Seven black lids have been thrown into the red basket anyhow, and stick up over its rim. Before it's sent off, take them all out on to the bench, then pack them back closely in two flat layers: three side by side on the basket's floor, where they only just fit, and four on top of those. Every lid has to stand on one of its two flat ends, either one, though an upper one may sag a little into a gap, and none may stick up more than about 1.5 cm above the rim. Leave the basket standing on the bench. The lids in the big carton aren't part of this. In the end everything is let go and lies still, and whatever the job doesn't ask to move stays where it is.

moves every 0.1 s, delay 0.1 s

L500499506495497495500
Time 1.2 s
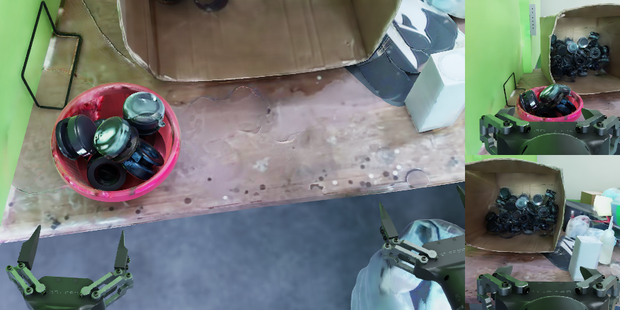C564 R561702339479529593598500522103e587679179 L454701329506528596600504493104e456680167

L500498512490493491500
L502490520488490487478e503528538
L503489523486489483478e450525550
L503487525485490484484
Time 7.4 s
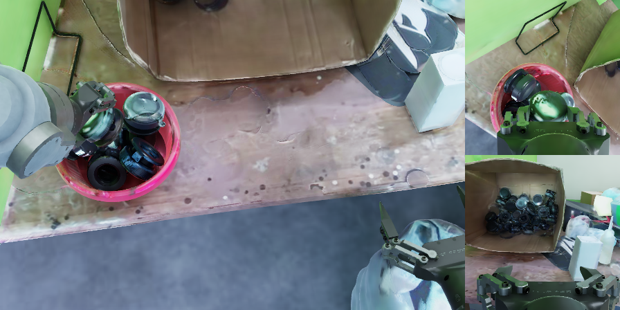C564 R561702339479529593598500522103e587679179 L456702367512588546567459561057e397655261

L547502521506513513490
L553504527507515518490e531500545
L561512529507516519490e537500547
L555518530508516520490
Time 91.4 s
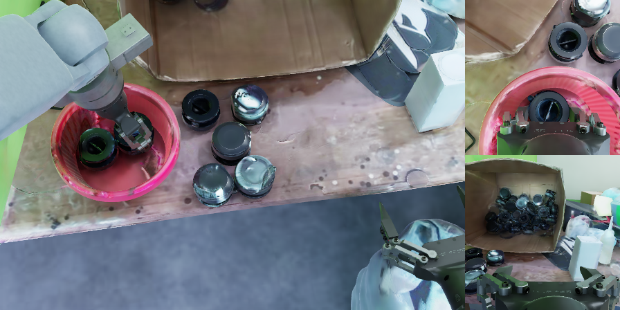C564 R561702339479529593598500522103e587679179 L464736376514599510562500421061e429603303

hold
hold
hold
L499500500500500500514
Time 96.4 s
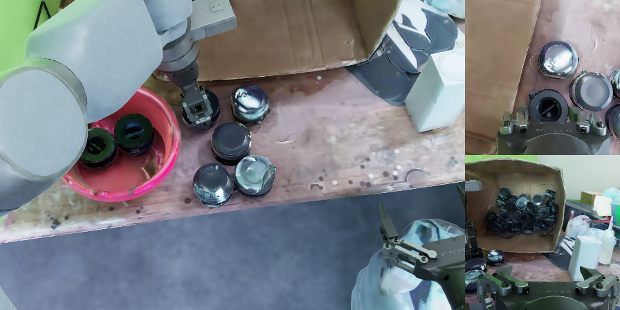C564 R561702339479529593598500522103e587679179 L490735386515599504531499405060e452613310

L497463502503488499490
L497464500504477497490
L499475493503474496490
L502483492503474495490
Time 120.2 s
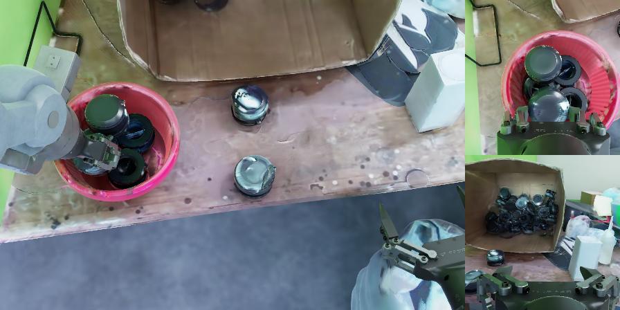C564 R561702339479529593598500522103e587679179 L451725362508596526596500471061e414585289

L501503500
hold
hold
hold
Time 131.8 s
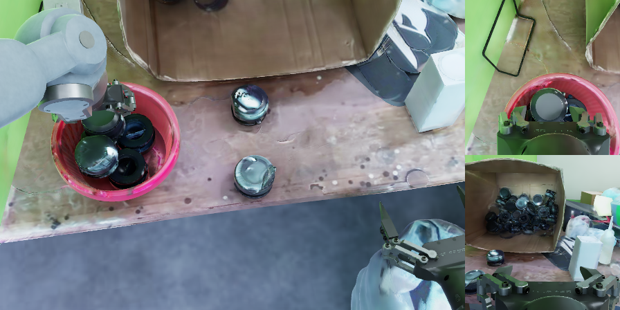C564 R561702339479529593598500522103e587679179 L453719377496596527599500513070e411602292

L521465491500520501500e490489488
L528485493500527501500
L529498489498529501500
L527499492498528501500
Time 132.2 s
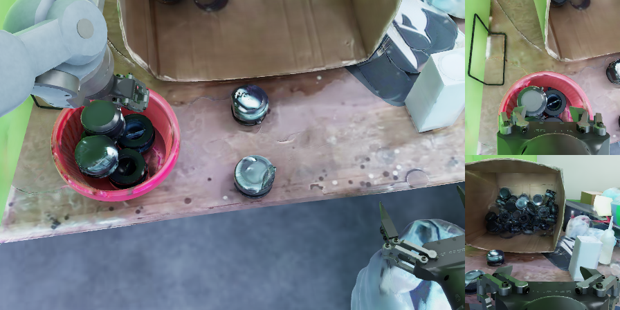C564 R561702339479529593598500522103e587679179 L462707373504596526598501481070e409596288

L523499493499528503500e536457513
L521500494500527503500
L522503493499527502500
L525505492498528502500e524489511
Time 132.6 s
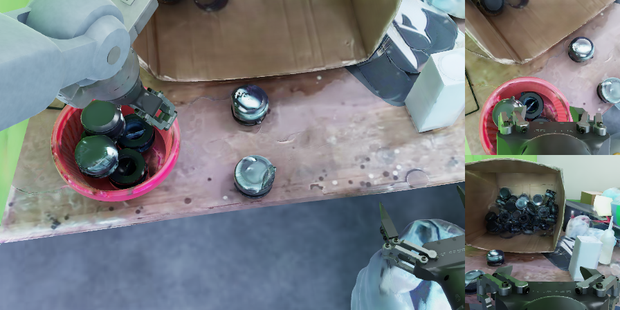C564 R561702339479529593598500522103e587679179 L473707370512597522582503442070e420583292

L525506493498528502512e530487513
L523505495499528502512
L522508496499527502509
L524510495499527501500
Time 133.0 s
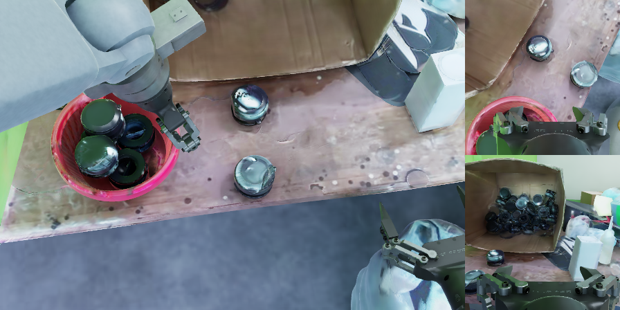C564 R561702339479529593598500522103e587679179 L485710366517598513550503414080e431581297

L525513494499528501500e529503513
L523514494499528502500e526507513
L524515494499528502500
L526515495499527501500
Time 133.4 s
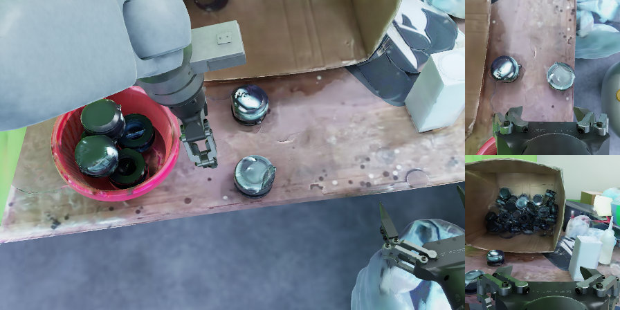C564 R561702339479529593598500522103e587679179 L495715362519598504510502401082e441583302

L525515495499527501500
L523515495499527502500e510527511
L516512497499520502500e501527508
L517508498499513499500
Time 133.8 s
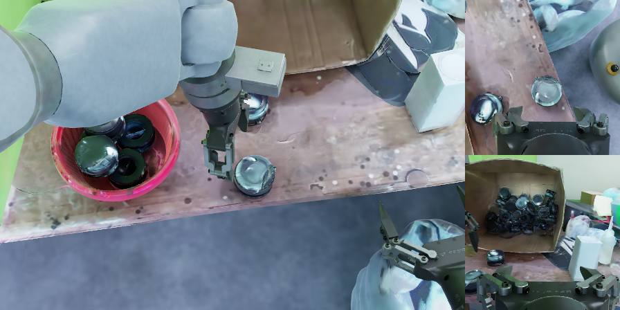C564 R561702339479529593598500522103e587679179 L505721359516599495471500404082e449590306

L507503500500507500500
L503501500e498504501
Le495503500
hold
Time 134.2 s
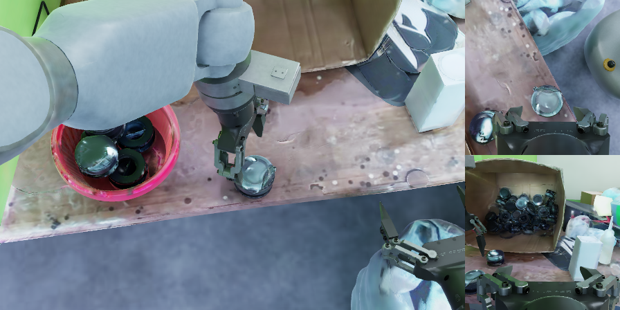C564 R561702339479529593598500522103e587679179 L508722358516599493462500407082e450594307

hold
hold
L501511500
L502522499
L504530497e495531504
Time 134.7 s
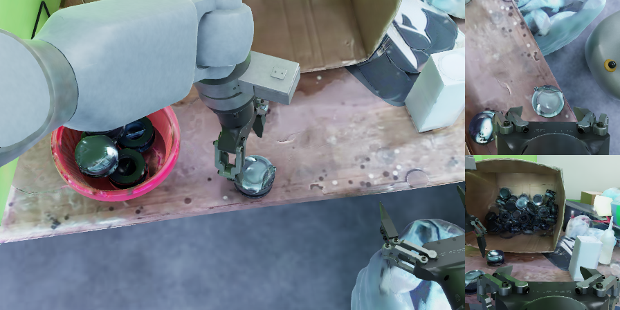C564 R561702339479529593598500522103e587679179 L508725359516598493463500407082e450597308

L504532498e492536503
L506525498
L505517499
L503507502
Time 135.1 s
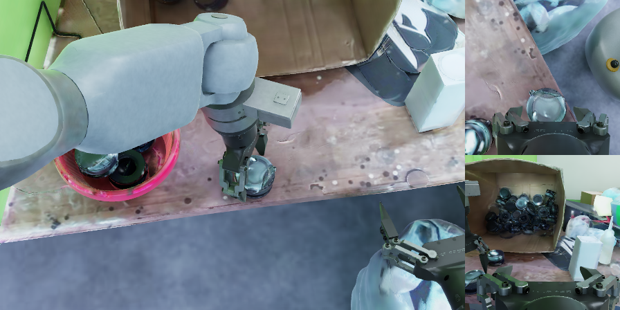C564 R561702339479529593598500522103e587679179 L509736357516599493463499407082e449607309

L502502501e495507499
L501500501500500499464e495505499
L501500499500500499464
L500500500500500500474
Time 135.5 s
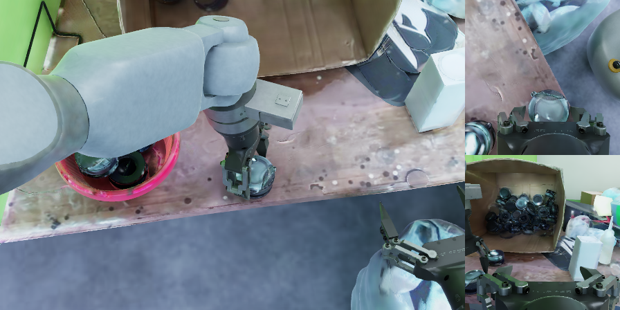C564 R561702339479529593598500522103e587679179 L510737358516598493463500407066e448609309

L499500500500500500487
L500500500500500500486
L500500500500500500486
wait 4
L500489500
L500477500
L491460505501496500490
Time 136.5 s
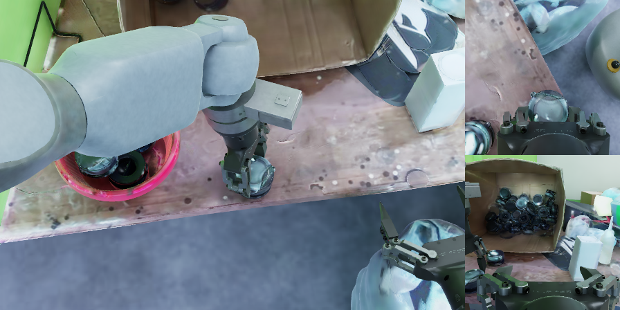C564 R561702339479529593598500522103e587679179 L510735357516598493463499407061e447608309

L482451508501492500490e469480489
L465458515500486500490e460489485
L458469518500481498490
L449479520500478499490
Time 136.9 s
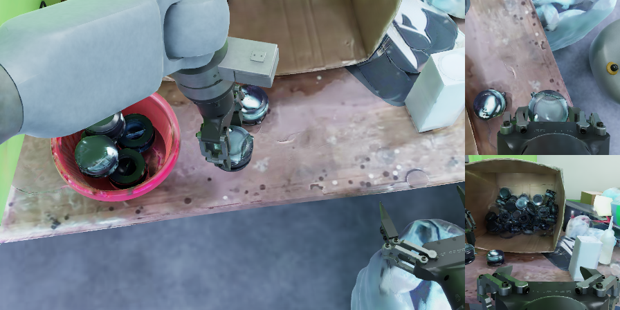C564 R561702339479529593598500522103e587679179 L499718362517599496478499403061e436601305

L446481522501478500490
L448489522501478500490
L448494522501478500490
L462499516500484500490
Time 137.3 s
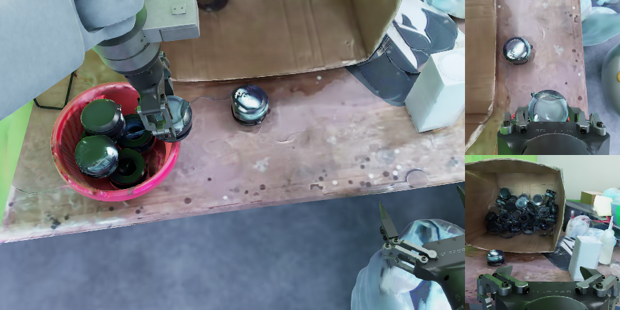C564 R561702339479529593598500522103e587679179 L475712372517598502513500401061e424599299

L474500511500490500490
L489500505500495500490
L495500502
hold
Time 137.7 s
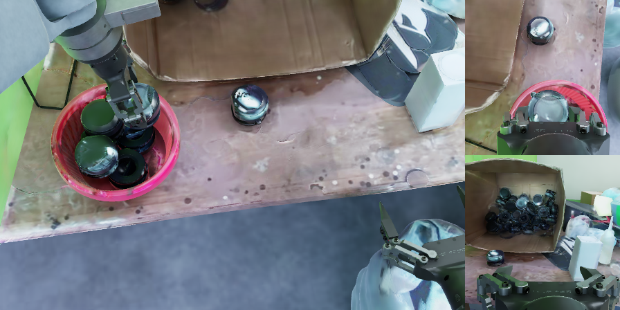C564 R561702339479529593598500522103e587679179 L469712375517599504522500403061e421601298

hold
L501507500
L501514500
L501519499
L500520500
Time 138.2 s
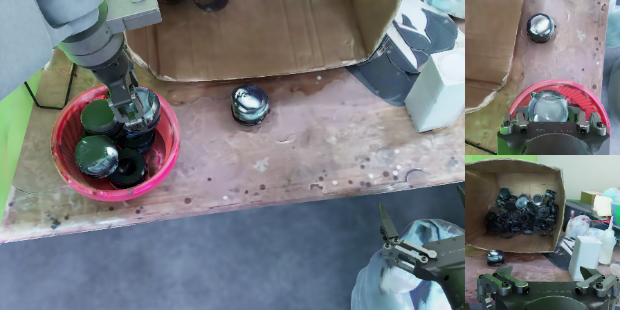C564 R561702339479529593598500522103e587679179 L469716375517599504523500403061e421602299

L500520500
L500519499
L500515500e506502504
L500511500e506500504
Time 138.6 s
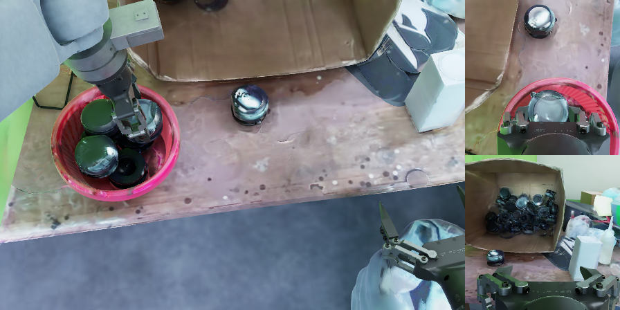C564 R561702339479529593598500522103e587679179 L469724375517598503523499403061e422607300

L498505501
L499501502
hold
hold
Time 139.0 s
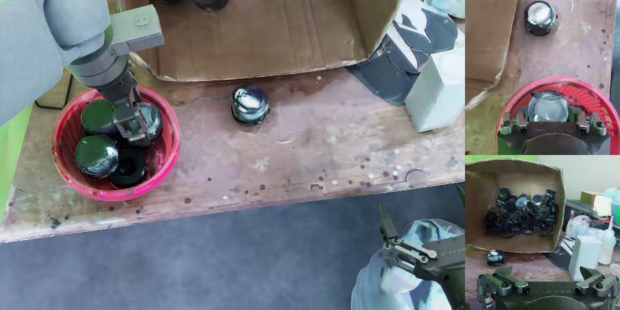C564 R561702339479529593598500522103e587679179 L468726375517599504523500403061e424607300

hold
hold
L500500500500500500514
L500500500500500500508
L500500500500500500505
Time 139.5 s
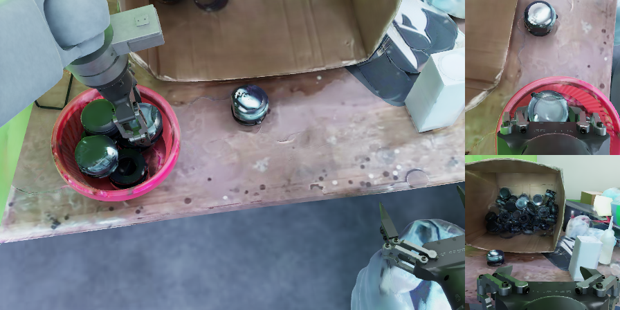C564 R561702339479529593598500522103e587679179 L468726375517598504523500403065e424607300

hold
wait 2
L499486499
L497471499
L501456502501495499514
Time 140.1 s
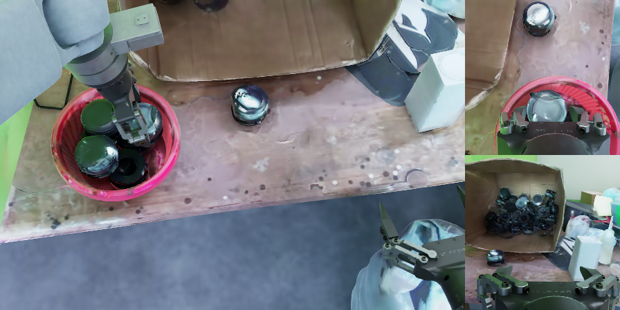C564 R561702339479529593598500522103e587679179 L468723375517599503523500403068e423605300

L506451503502490499514
L522473506504483498510
L533496509504476497500
L537514503502474496500e527479511
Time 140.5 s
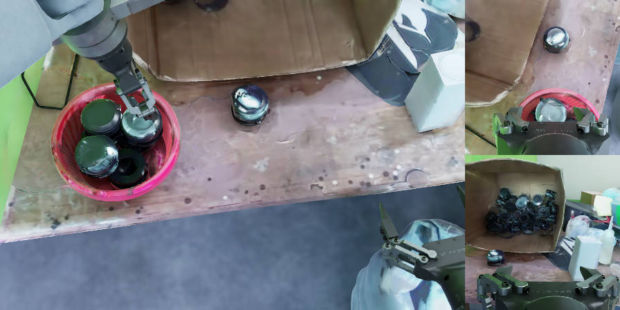C564 R561702339479529593598500522103e587679179 L473709378518598511543502410081e420597297

L530514506504474499500
L529513509504473499500
L532515504503474498500e519506511
L534515506503474497500
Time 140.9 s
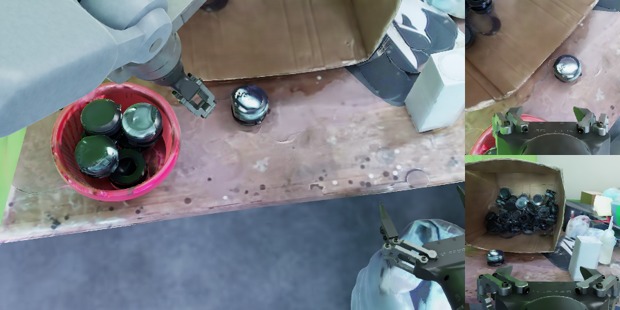C564 R561702339479529593598500522103e587679179 L489716382515596525579504439081e431595302

L535514506503474497500
L536514507504474497500
L535513508504475497500
L528511506503480497500
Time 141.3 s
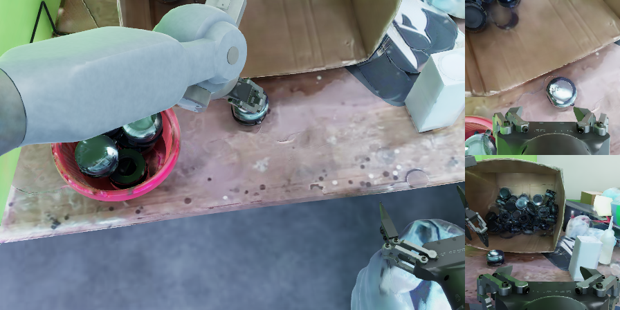C564 R561702339479529593598500522103e587679179 L503721384507593535597502475081e439602306

L521508506502485498500
L509503504501492499500e500521502
L504500502e493515499
hold
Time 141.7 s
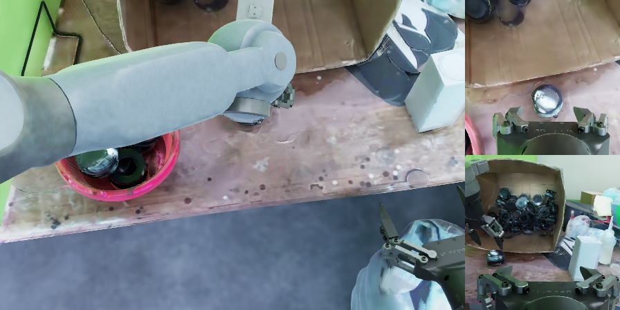C564 R561702339479529593598500522103e587679179 L508723386504593538599501487081e444608308

hold
hold
hold
hold
hold
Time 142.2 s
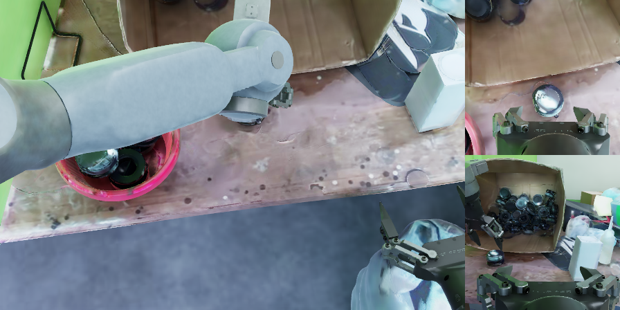C564 R561702339479529593598500522103e587679179 L508723386504593537599501488081e443609308

hold
L500502501500506500500
L500504502500511500500
L496507503500517500500
L496509505500523500500e490504497
L495512506500524500500e494505498
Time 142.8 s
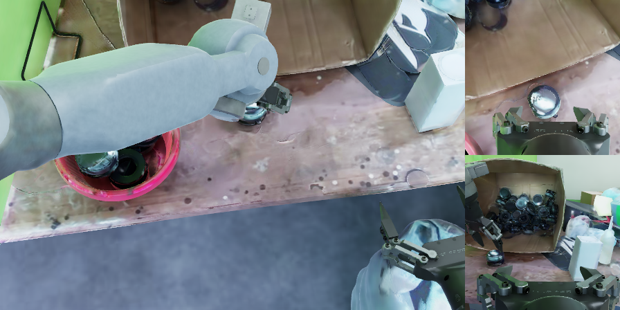C564 R561702339479529593598500522103e587679179 L509725386512593536594500466081e441610307

L497515505499524500500
L498520507499517501500
L500524510500508500500
L503521507
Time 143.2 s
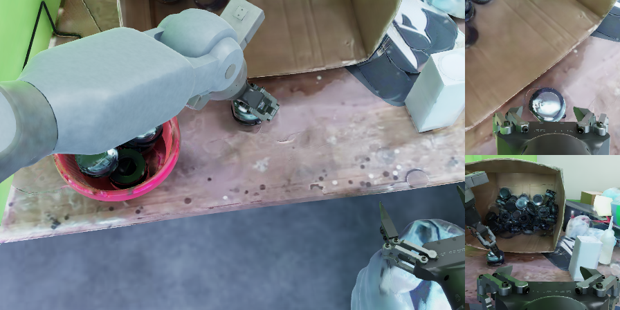C564 R561702339479529593598500522103e587679179 L509732389522593530580500441081e442612308

L501516505
L501506504
L501503501e506499502
L500500501500500500464e504497501
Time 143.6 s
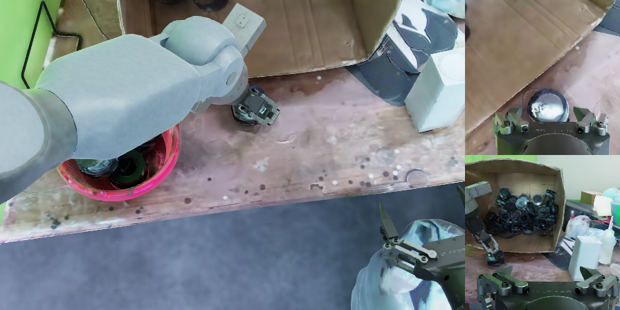C564 R561702339479529593598500522103e587679179 L509737390523593530580500440081e445617308

L501499501500500500464
L500498502500500500474
L501499501500500500486
L501499501500500500486
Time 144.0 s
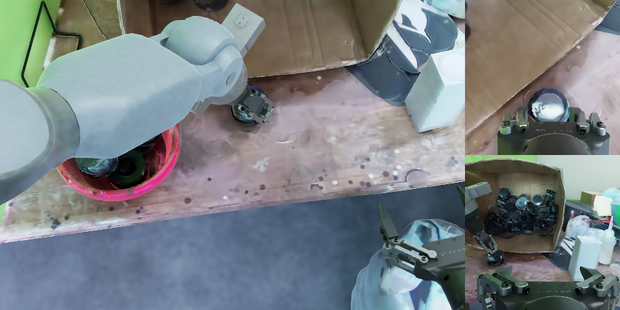C564 R561702339479529593598500522103e587679179 L509737391523593530580500440060e446616309

L501499500500500500486
hold
hold
hold
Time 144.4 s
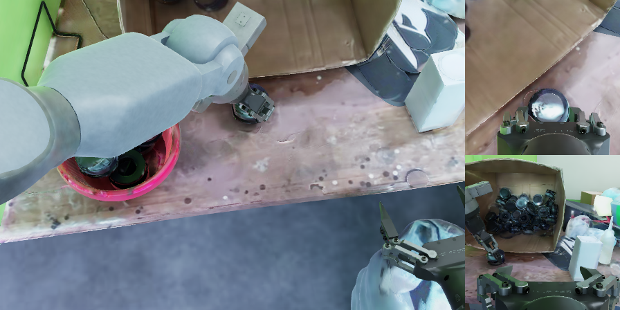C564 R561702339479529593598500522103e587679179 L509737391523593530580500440060e446615309

hold
L500489500
L500478500
L492462496501493500490
L485454490501487500490
L481464481500481500490
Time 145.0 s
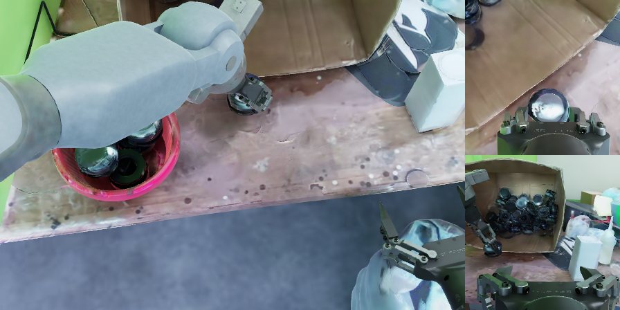C564 R561702339479529593598500522103e587679179 L506726390520593532584501446060e441609307

L479477476500477499490
L477487472499477499490
L476487474499476500490e479489488
L477487476500476500490
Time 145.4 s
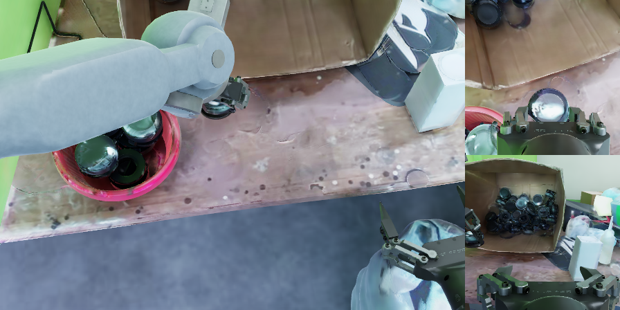C564 R561702339479529593598500522103e587679179 L494717382507593536598501479060e429603303

L476488476500476499490
L474491476500475499490e474514487
L474493477501475500490e474524487
L477499474500475499490
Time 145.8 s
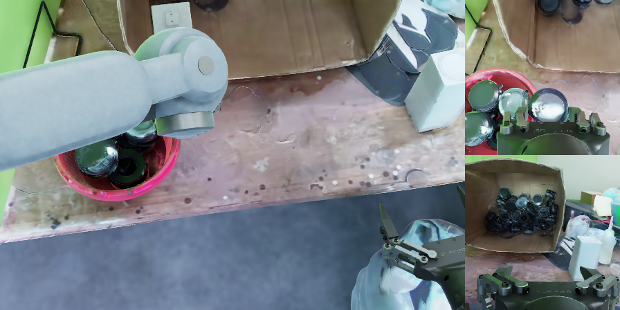C564 R561702339479529593598500522103e587679179 L482712374493592538599501517060e421603299

L477501474499476499490
L476500477500476499490e483524489
L475500478500477499490e482529488
L483503482499483498490
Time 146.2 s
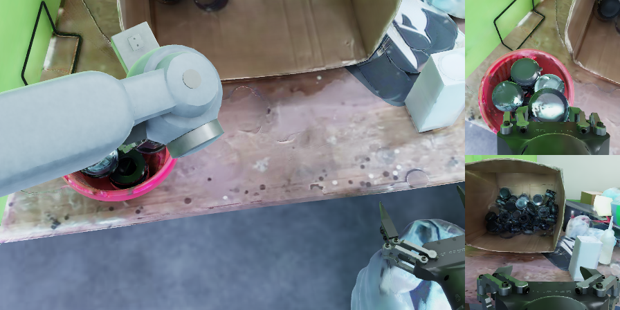C564 R561702339479529593598500522103e587679179 L470712365480592533586501551060e414610295

L489501489500488499490
L495500495500494500490
L499501498e498508498
Le498508498
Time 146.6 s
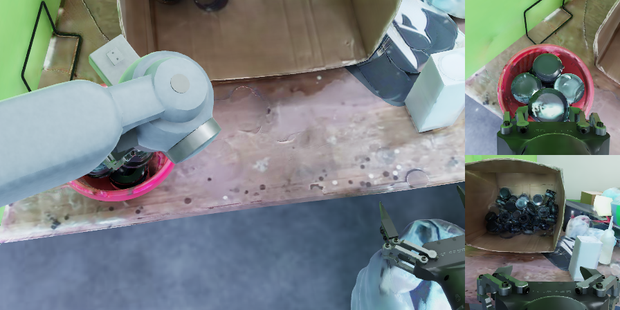C564 R561702339479529593598500522103e587679179 L466712361476593529578500563060e412614293

hold
hold
hold
L499508501
L499516501
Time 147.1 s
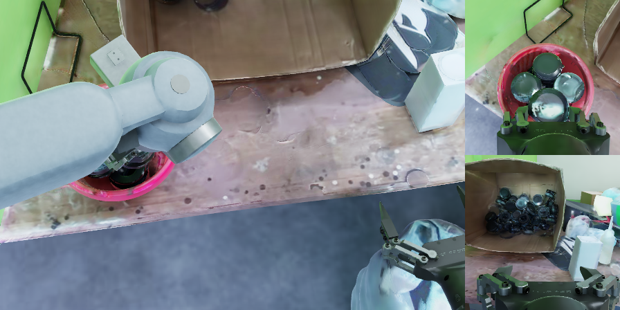C564 R561702339479529593598500522103e587679179 L466712361476593529578500563060e411616293

L500521499
L500520499e501519499
L500514500e500517498
L501511498
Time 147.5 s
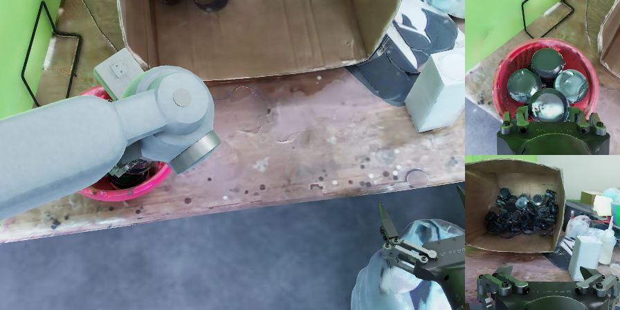C564 R561702339479529593598500522103e587679179 L466719361476593529578500562060e412621293

L500509500
L501509501
L501509500
L500509500
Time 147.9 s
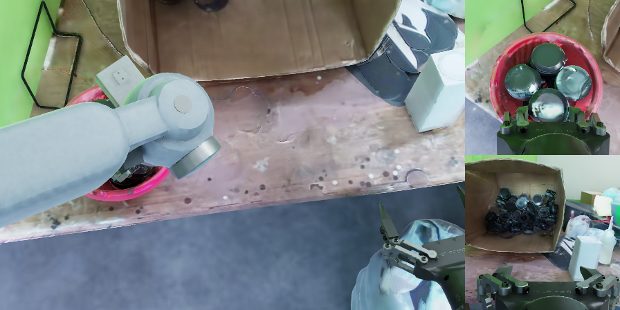C564 R561702339479529593598500522103e587679179 L466723361476593529578500563060e412624293

L500509500
L500508500e500510498
L500506500e500510498
L501503499
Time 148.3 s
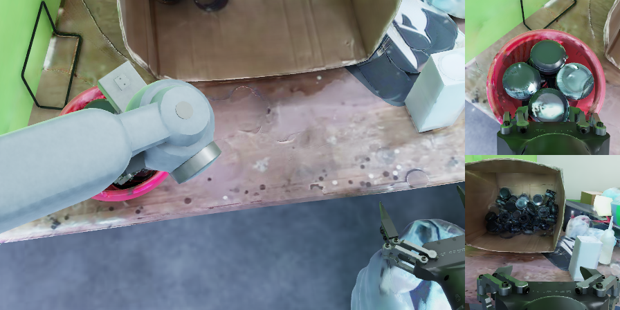C564 R561702339479529593598500522103e587679179 L466726362476593529578500563060e413626293

hold
hold
hold
L500501499500500500514
L500501500500500500508
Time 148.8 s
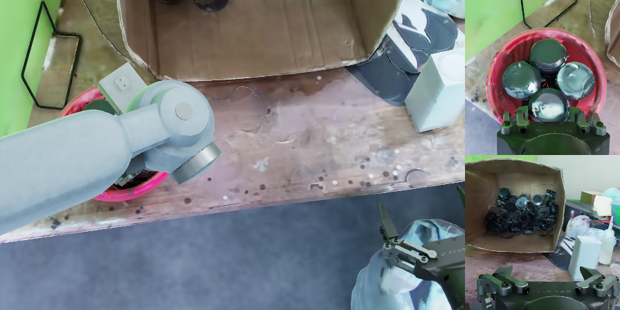C564 R561702339479529593598500522103e587679179 L466726361476593529578500563061e413627293

L500500500500500500506
hold
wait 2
L500490500
L500480500
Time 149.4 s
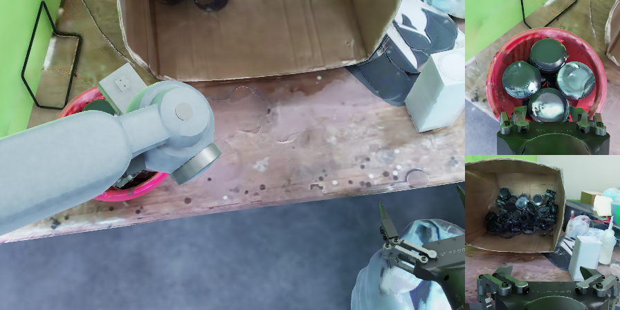C564 R561702339479529593598500522103e587679179 L465726361476593529578501563068e412626292

L501462501
L501452501
L503449499501500499514
L505453495501500499514
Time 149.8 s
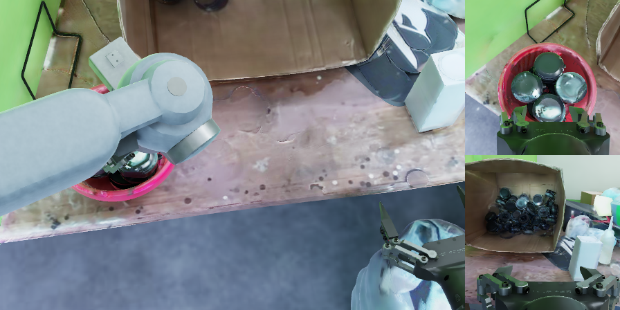C564 R561702339479529593598500522103e587679179 L465711361476593528578501563070e410620292

L505467494501500500510
L504478496
L502491496
L500496499
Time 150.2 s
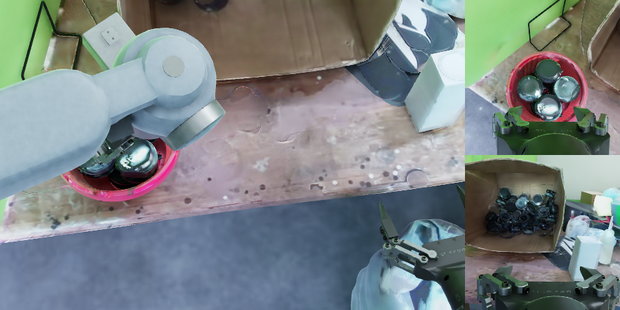C564 R561702339479529593598500522103e587679179 L467699359476593529578500563082e409615291

hold
hold
hold
hold
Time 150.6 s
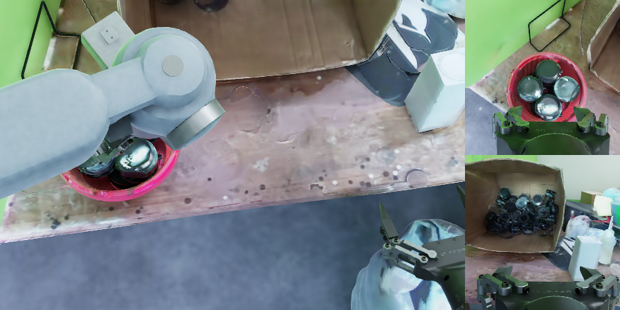C564 R561702339479529593598500522103e587679179 L467699358476593529578500563082e409614291

hold
hold
hold
hold
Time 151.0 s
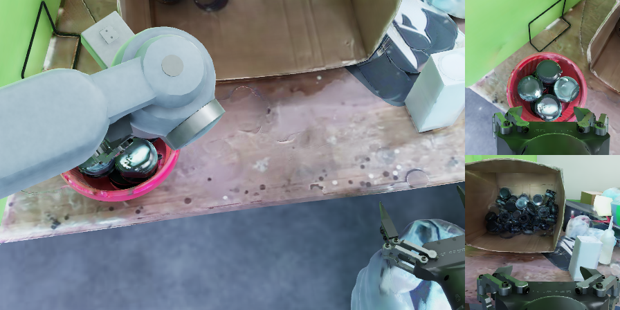C564 R561702339479529593598500522103e587679179 L467698358476593529578500563082e408614291

hold
hold
hold
hold
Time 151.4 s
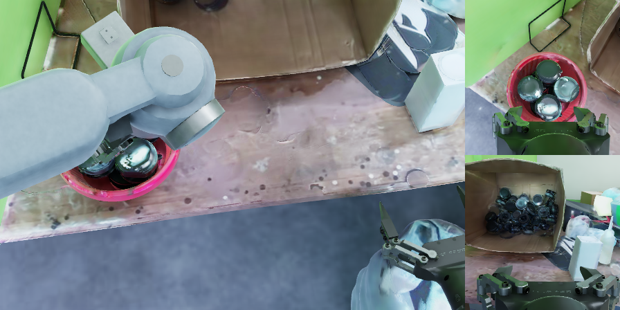C564 R561702339479529593598500522103e587679179 L467698358476593529577500563082e408614291

done
